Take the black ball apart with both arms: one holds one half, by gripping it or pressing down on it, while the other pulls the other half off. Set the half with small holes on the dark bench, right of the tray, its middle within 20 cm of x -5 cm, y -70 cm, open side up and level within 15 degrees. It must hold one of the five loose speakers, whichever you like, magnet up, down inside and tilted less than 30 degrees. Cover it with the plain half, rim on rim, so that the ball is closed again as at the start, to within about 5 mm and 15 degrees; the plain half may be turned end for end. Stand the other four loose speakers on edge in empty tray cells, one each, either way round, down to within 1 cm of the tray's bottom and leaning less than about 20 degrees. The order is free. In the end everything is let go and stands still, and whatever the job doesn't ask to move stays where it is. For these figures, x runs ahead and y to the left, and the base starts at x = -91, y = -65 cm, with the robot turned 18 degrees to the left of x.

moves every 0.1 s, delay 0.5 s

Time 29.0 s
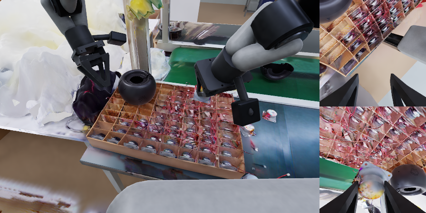C545 R527566328486590541406501466033e608501266 L464566335536584459556446437041e449488276

R498497500
R499497500
R499497500
R499498500
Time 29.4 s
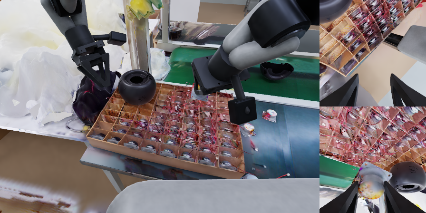C545 R526565329486589543406501466033e606499265 L464566335536584459556446437041e449488276

hold
hold
hold
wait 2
R497501503501499500490e499500504
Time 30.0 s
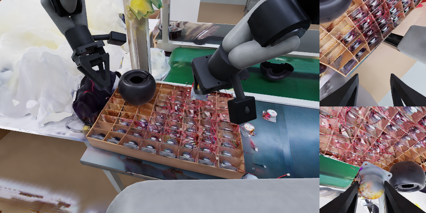C545 R525564329486589543406501466033e606499266 L464566335536584459556446437041e449488276

R488507509504498500490e495502513
R476515517507497500490e490505526
R462522518509495501490e483508537
R449523517512492503490e477511544
R437524510513488505490e471513546
R429521502514486507490e466515545
R426516491514484509490e464516541
R428511480512483510490e464516535
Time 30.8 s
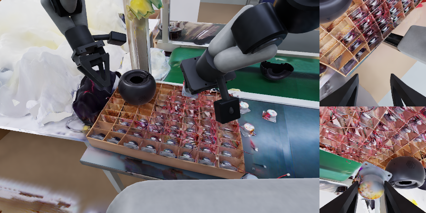C545 R520566333485586549406503465033e604499270 L464566335536584459556446437041e449488276

R438508475509485510490e467514527
R452505476507488509490e473512520
R471504483504492506490e484508511
R489503493501496502490e494504505
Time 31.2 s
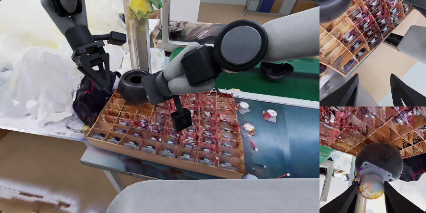C545 R493574338469570564413505451033e591504289 L464566335536584459556446437041e449488276

R498503499
R501503501
R501503501
R502503501
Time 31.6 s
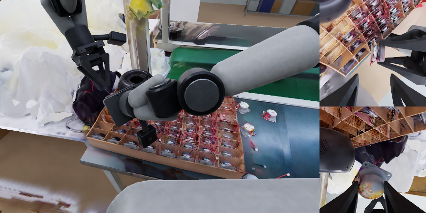C545 R470576330448556564423502437033e579509299 L464566335536584459556446437041e449488276

R502503501
hold
hold
hold
hold
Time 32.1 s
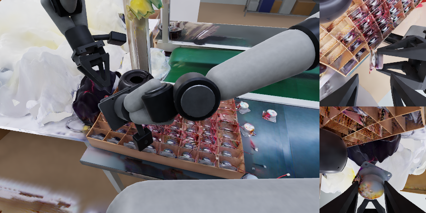C545 R468576328446555564424501435033e577510300 L464566335536584459556446437041e449488276

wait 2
L504509495e500499499
L511525484e500499497
L513529480e500498496
L508514490e501499498
L502500501
L501497504
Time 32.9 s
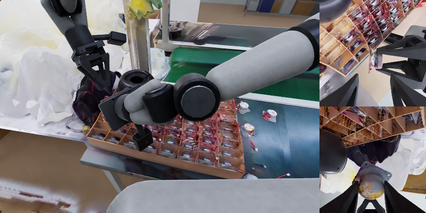C545 R468576328446555563424501435033e577510300 L464566335536584459556446437041e449488276

L501498504
L501499503
L501498503
L500498503
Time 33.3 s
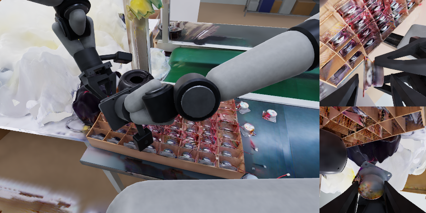C545 R468576328446555564424501435033e577510300 L467575328536583457556444439041e449489276

L500499502
hold
hold
hold
